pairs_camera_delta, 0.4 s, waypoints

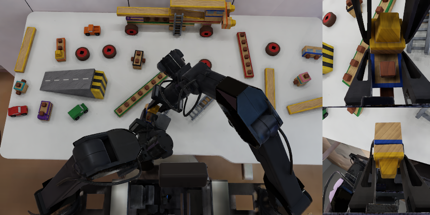R -22 5 900, -58 43 69, 81 41 42, 31. L -41 20 924, 3 -72 69, 83 40 38, 31. Camera 954, 0 -32 -95

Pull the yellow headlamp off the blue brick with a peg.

R: position x=-3 y=+1 z=+1 grip=-31 | L: position x=-3 y=+2 z=+1 rotation rx=-0.5 ry=-1.3 rz=-0.6 grip=-31
